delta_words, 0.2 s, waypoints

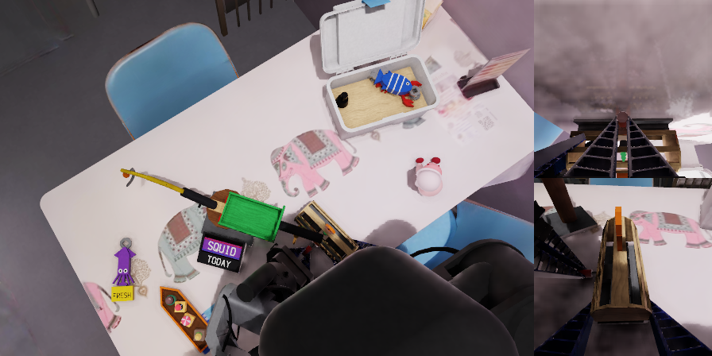R 184 982 58, -59 51 63, 73 0 68, 64. L 92 998 55, 41 83 39, -69 0 73, 12. Camera 1014, 0 97 24, 100 0 0

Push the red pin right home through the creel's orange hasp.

R right 0 tipaway 0 close 14 L right 11 away 11 tipaway 1 close 12
